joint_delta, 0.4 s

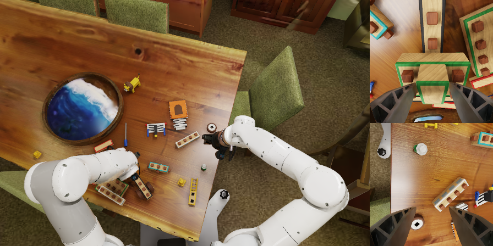R joints 41 -41 -56 -105 -7 -31 34, 445 -163 162, 18 30 -94, 18 93 33, 44. L joints -51 -76 79 -124 -25 12 -24, 390 232 108, 27 17 -95, -58 82 -2, 42. Camera 55 -39 1285, 41 -1 -91, -4 -100 -1

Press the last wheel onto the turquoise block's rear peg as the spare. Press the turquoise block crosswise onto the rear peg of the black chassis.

R352303522708526555532525 L399520468490415444422507
